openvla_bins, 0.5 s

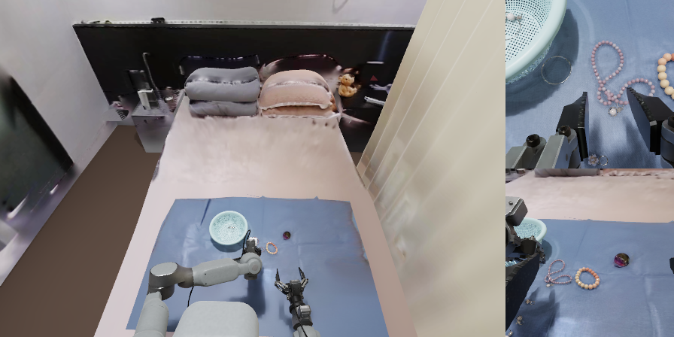R 160 452 1159, -10 -54 84, 100 -5 8, 100. L -1 431 1388, 2 10 100, 100 1 -2, 31. Camera 1395, 0 -69 -73

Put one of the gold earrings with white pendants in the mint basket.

128 128 128 128 128 128 255 138 155 144 131 125 125 79
